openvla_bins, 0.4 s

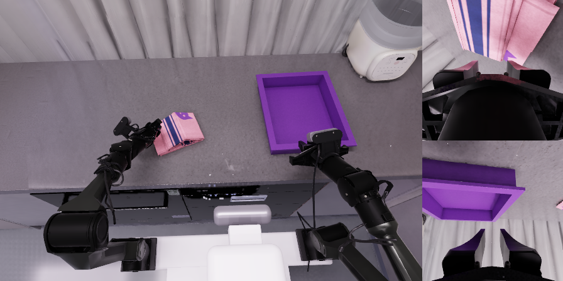R 287 12 733, -16 -40 90, -98 19 -8, 21. L -205 -37 879, 21 -37 91, -65 64 41, 39. Camera 817, -2 -50 -87

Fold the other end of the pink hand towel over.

128 128 128 128 128 128 60 129 127 102 120 128 135 120
